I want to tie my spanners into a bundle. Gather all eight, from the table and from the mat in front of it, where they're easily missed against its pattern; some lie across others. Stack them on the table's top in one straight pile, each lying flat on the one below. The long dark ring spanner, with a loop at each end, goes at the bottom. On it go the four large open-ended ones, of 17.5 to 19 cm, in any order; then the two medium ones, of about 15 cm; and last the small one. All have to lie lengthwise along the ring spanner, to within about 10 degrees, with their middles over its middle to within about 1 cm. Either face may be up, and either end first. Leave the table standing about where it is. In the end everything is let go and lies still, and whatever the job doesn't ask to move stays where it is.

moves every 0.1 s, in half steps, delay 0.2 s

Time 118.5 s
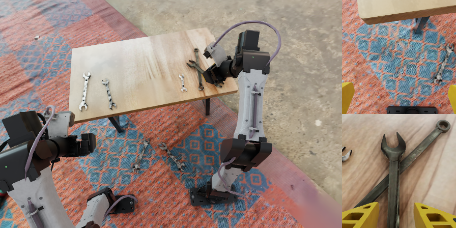C562 R532644364452572550571500570034 L419644294497588548600499509094

R501524492492500501500
R499528492490500501500
R499526492492500501500
R499526492492500501500
R499526492492500501500
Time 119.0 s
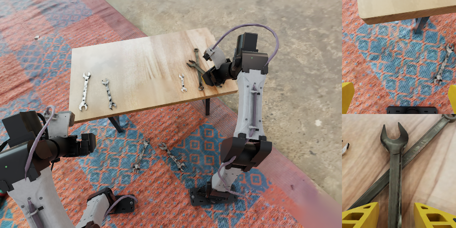C562 R532647364451574547571503570034 L419644294497588548600499509094

R500500500500500500500
hold
hold
hold
R500500500500500500466
R500500500500500500466
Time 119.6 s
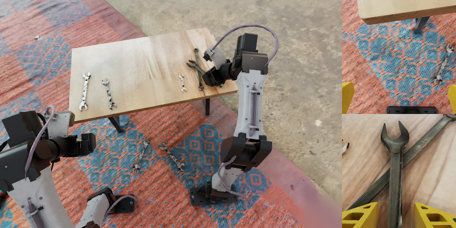C562 R532647364450573547571503570034 L419644294497588548600499509094

R500500500500500500489
R500500500500500500488
R500500500500500500488
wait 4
R500490502504500498490
R502480504506500498490
R502464506512500497490
R501450508518500497490
R505436508520510496490
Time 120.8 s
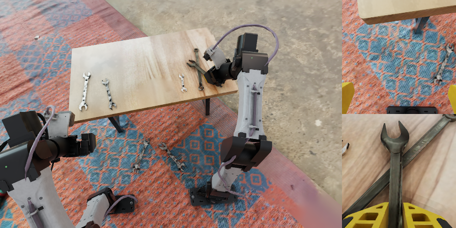C562 R532646364450573547571503570012 L419644294497588548600499509094

R509428511520520496490
R519436512514546497490
R527446508506566500490
R530462498500578506490
R533480495497584512490
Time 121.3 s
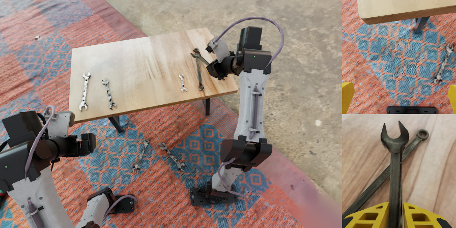C562 R535639369459570559579494561012 L419644294497588548600499509094

R535502495495578512490
R535514495493570511490
R527520490493550507490
R519516488496534506490
R509500485500520502490
